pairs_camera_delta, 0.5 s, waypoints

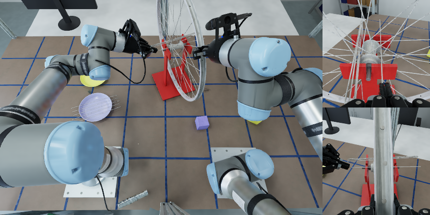R 143 -213 617, -26 -35 90, 94 -31 15, 24. L -32 -270 798, 78 -2 62, 36 83 -43, 4. Camera 942, 0 -46 -89

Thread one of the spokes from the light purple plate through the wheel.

R: position x=+0 y=+0 z=+1 rotation rx=-0.2 ry=+0.1 rz=-0.1 grip=-24 | L: position x=+7 y=-4 z=+4 rotation rx=-0.3 ry=+0.4 rz=+0.4 grip=-4
